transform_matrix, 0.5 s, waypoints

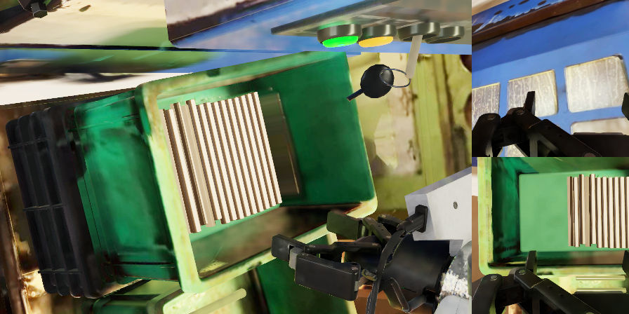R 450 -469 287, 26 23 -94, 49 -87 -8, 88. L 352 264 409, 49 -2 -87, 0 100 -3, 88. Camera 292 91 817, 28 -63 -73, 16 -71 68
right matrix: 0.831 0.491 0.261 0.450 0.440 -0.867 0.233 -0.469 0.341 -0.079 -0.937 0.287; gripper: 0.088
left matrix: -0.870 -0.004 0.494 0.352 -0.017 1.000 -0.023 0.264 -0.493 -0.029 -0.869 0.409; gripper: 0.088

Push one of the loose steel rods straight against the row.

right matrix: 0.818 0.507 0.273 0.453 0.452 -0.859 0.241 -0.470 0.357 -0.074 -0.931 0.283
